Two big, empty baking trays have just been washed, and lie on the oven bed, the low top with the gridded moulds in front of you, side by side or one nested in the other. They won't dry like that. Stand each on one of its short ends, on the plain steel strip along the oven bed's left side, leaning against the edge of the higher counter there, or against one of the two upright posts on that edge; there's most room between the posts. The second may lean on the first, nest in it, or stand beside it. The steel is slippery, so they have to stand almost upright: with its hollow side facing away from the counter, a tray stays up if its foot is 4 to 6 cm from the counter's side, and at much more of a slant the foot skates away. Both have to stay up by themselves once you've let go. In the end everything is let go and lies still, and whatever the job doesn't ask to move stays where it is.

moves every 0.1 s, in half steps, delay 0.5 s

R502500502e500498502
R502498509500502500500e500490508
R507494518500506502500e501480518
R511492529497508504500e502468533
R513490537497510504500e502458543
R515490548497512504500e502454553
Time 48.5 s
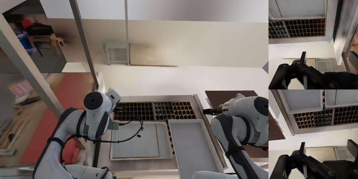C547 R615670359504588548400501506088e589624211 L465671366502588547400500504088e437625219

R518492556499514506500e503450562
R520496565499516506500e504446574
R525500574497518507500e506446587
R523504582497520507500e508446597
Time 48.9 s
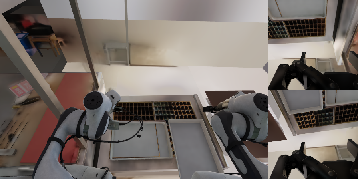C547 R617668364504588547401499511088e590619217 L465671366502588547400500504088e437625219

R527510593497522507500e512450610
R528520601497522507500e515456617
R529532605497522507500e519464628
R532542612498524510500e521474634
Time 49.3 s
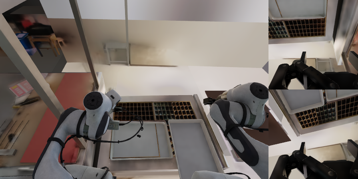C547 R621668376505589545403494523088e591610231 L465671366502588547400500504088e437625219

R533556614498524510500e523486639
R533572616498524510500e527498646
R533586618498526512500e531512648
R531598616498526512500e533526647
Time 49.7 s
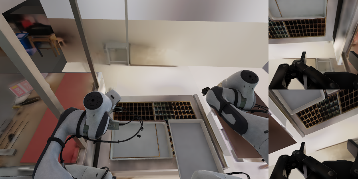C547 R626672396507591542408490538088e594601254 L465671366502588547400500504088e437625219

R532610610498526512500e536542645
R529626603498526512500e537556639
R529640595497526514500e538570633
R526650588497526514500e537582627
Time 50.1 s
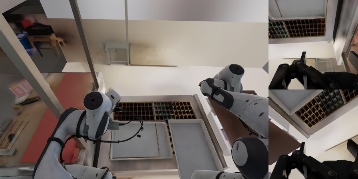C547 R633687419507592539418483555088e600600282 L465671366502588547400500504088e437625219

R524656578497526514500e537594615
R521662563500528512500e536602602
R519668550500528512500e534610590
R517670538500526512500e532616579
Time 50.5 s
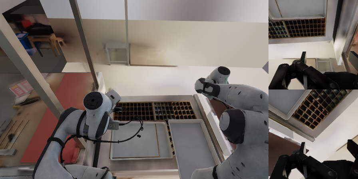C547 R640714439506593535432478570088e607611311 L465671366502588547400500504088e437625219

R513670527497526514500e528620566
R512666514500526512500e524620553
R507660503500526512500e522618543
R503654494500524510500e518614532
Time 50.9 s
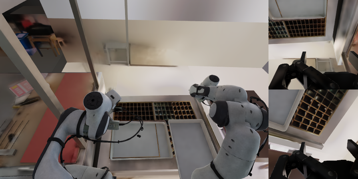C547 R644748451504594532450474583088e614631332 L465671366502588547400500504088e437625219

R503644486498522510500e516610521
R501632482499522508500e512602514
R498620477499520508500e509594506
R497606475499518506500e508584501
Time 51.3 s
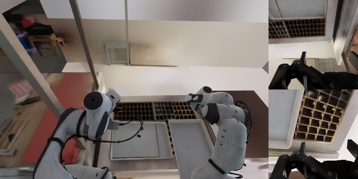C547 R647784453502595530470472591088e619655344 L465671366502588547400500504088e437625219

R497592475501516506500e507572497
R498576477501512504500e505560497
R497558481499510504500e501548496
R498540489499508504500e501534496
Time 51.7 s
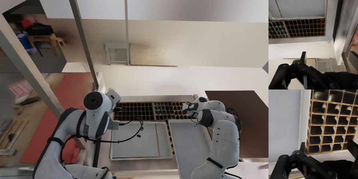C547 R647813448501596528487472595088e622675348 L465671366502588547400500504088e437625219

R499520496e500518498
R498508500e500508498
hold
hold
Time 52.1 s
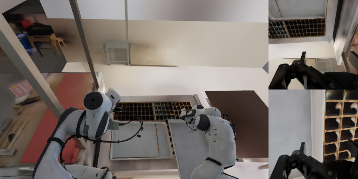C547 R646830442500596527497473596088e622688347 L465671366502588547400500504088e437625219

hold
hold
R500518508502500500462
R501536518504500501462
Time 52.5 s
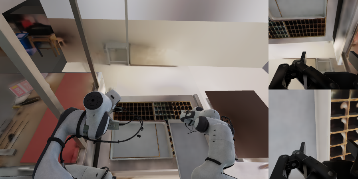C547 R646832442500596527499473596088e622691347 L465671366502588547400500504088e437625219

R500552520504500501463
R501552516502500500473
R500542500492500500482
R501536486484500499491
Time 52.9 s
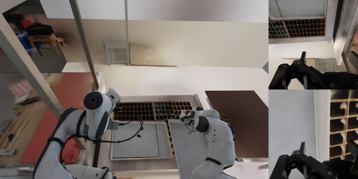C547 R646833442500596528499472596086e622694346 L465671366502588547400500504088e437625219

R500520467474500497500
R501514453470500498500
R502510460478500500500
R504506468484500499500
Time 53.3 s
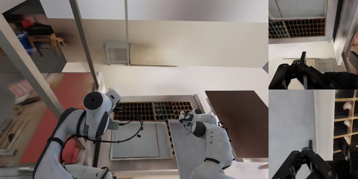C547 R646843444499596528499472596050e621705344 L465671366502588547400500504088e437625219

R502506470482500499500
R499508461478500498500
R502504480488500498500
R503504484492500499500
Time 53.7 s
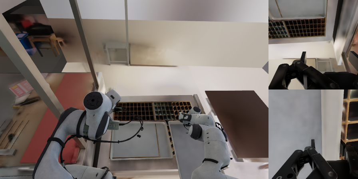C547 R646846437499599511499489599050e618708344 L465671366502588547400500504088e437625219

R502506480490500498500
R502506478488500500500
R501504484490500498500
R501504484488500498500
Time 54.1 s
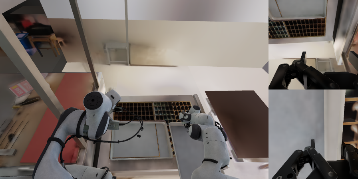C547 R646847432499600501499499600050e618708344 L465671366502588547400500504088e437625219

R501504482488500498500
R501504486492500499500
R501504492
R501502494
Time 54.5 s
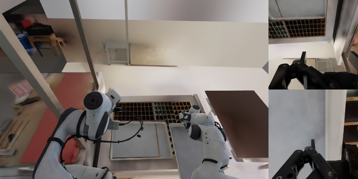C547 R646847429499600495499505600050e617709344 L465671366502588547400500504088e437625219

R501502496
R501500496
hold
hold
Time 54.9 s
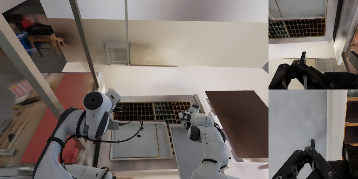C547 R646848427499599490499510599050e617710343 L465671366502588547400500504088e437625219

hold
hold
hold
hold
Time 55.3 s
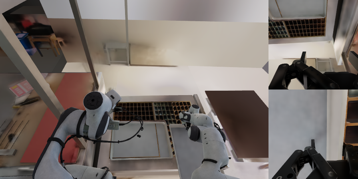C547 R646848427499599490499510599050e617710344 L465671366502588547400500504088e437625219

R500500500500500500460
R500500500500500500460
R500500500500500500460
R500502498500500500462
R500500500500500500471
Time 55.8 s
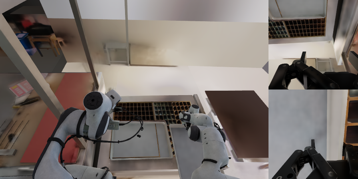C547 R646848426500599490499510599050e617710344 L465671366502588547400500504088e437625219

R500500500500500500479
R500500502500500500483
R500500502500500500483
R500500502500500500483
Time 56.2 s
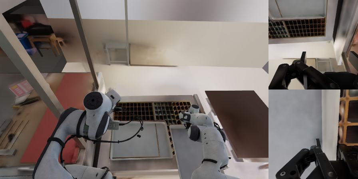C547 R646848426500599490499510599021e617710344 L465671366502588547400500504088e437625219

hold
hold
hold
hold
R501476506498500500490
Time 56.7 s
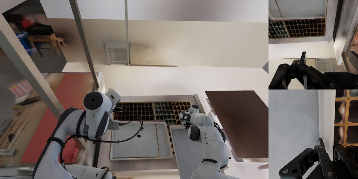C547 R646848426500599489499511599017e617710344 L465671366502588547400500504088e437625219

R500452508494500501490
R500410520492500500490
R500386533492500500485
R499384549506500499487
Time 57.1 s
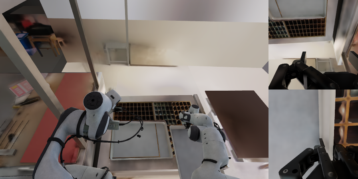C547 R646848426500599489499511599017e617709344 L465671366502588547400500504088e437625219

R498394555516500499489
R498398553522500500489
R496394552520500502489
R496388552520500502490
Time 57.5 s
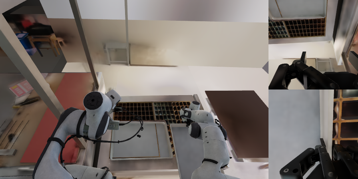C547 R646833430500599485499515599011e617699347 L465671366502588547400500504088e437625219

R495388548520500502490
R496388542520500502490
R498386542520500502490
R497382546522498502490
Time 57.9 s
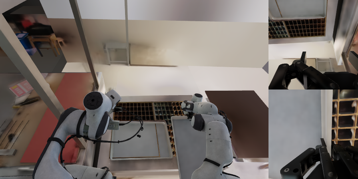C547 R646812442501600497499503600011e616680349 L465671366502588547400500504088e437625219

R497384548526498503490
R496386542526500503490
R497388536528500501490
R497384538530498502490
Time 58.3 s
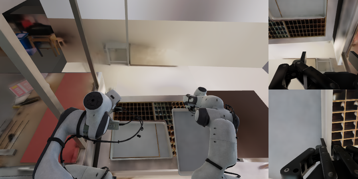C547 R646790451501599511500489599011e616664348 L465671366502588547400500504088e437625219

R497382538530498502490
R500384533530500502490
R496382530533500500490
R493380527536498501490
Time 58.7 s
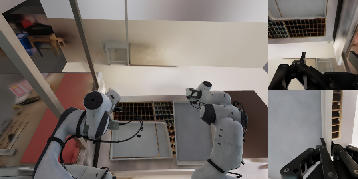C547 R646767461500596529500471596011e617650343 L465671366502588547400500504088e437625219

R495380528538498501490
R501384527540498502490
R499390524540498502490
R496396520540498502490
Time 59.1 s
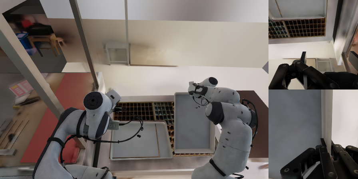C547 R646743469500587549500451587011e619639337 L465671366502588547400500504088e437625219

R497398518541500500490
R493402517543500500490
R490406519543498500490
R459408515533490500490
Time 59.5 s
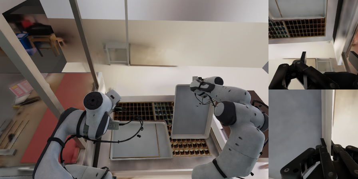C547 R646720476499570571500429570011e625633330 L465671366502588547400500504088e437625219

R431404511524484501490
R409422505514482501490
R416446500510484502490
R431468497504484499490
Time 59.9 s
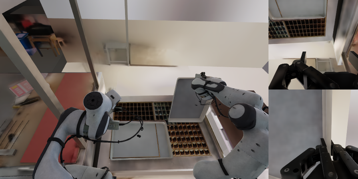C547 R646703479499547588501412547010e635634325 L465671366502588547400500504088e437625219

R456472498505490497490
R450466497506490499490
R436468494506486499490
R420470493506482501490
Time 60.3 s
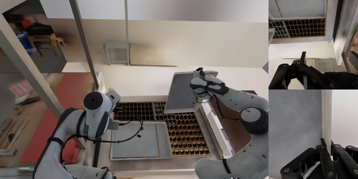C547 R631690481489538592497407538010e642636322 L465671366502588547400500504088e437625219

R446472496504488501490
R450474495504490499490
R440476493504488499490
R419476489506484501490
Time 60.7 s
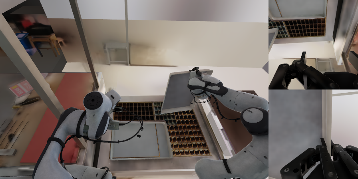C547 R620688480481537591493407536010e642636322 L465671366502588547400500504088e437625219

R440476493506488501490
R449478492506488499490
R453478491504488499490
R439478490504488501490
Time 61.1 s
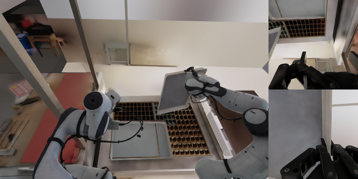C547 R608687479473536589490407534010e643637322 L465671366502588547400500504088e437625219

R460478495504494503490
R470480496504494499490
R476478497504494499490
R471480494504494499490
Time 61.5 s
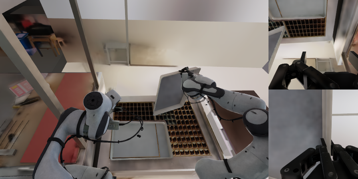C547 R596687477465534587487406532011e643638322 L465671366502588547400500504088e437625219

R471478494504494501490
R476480496504496501490
R482480499
R482480499504496501490
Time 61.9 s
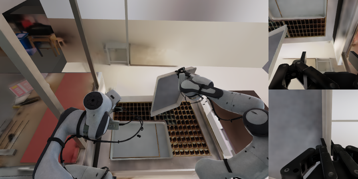C547 R590686476461534585486406531010e643638323 L465671366502588547400500504088e437625219

R478480498504496499490
R478480498504496499490
R486480499
R490480500
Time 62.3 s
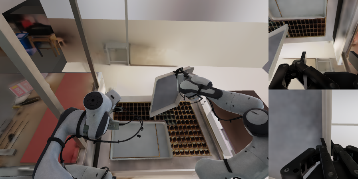C547 R586686475458534584486406531010e643639323 L465671366502588547400500504088e437625219

R496480499
R496480499
R496484499
R498494500
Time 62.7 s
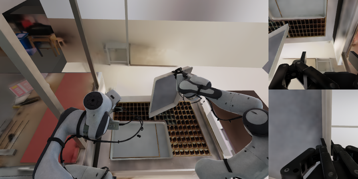C547 R583686475457534583485406531010e643639323 L465671366502588547400500504088e437625219

hold
hold
hold
hold
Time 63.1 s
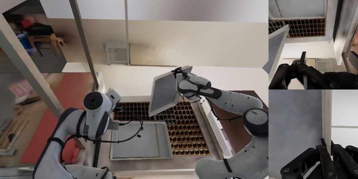C547 R583684475457533584485406529010e643638323 L465671366502588547400500504088e437625219

hold
R485498495500496500490
R470498488500492502490
R445500479500488502490
R435500476500488502490
R454502483502492500490
R456498484502492500490
R451500480502488500490
